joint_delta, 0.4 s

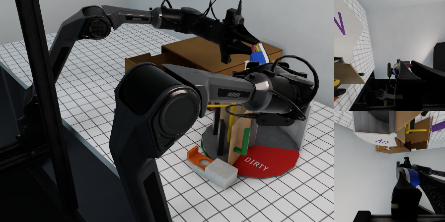R joints -5 81 -57 89 57 75, 375 -151 293, 60 76 -25, -79 62 1, 34. L joints -23 124 -109 -92 63 12, 444 -63 306, 13 -99 -7, -6 -8 100, 20. Camera -207 -587 626, 51 68 -53, 80 -60 0

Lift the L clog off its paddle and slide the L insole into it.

R501501498500502500466 L498500504492498506515
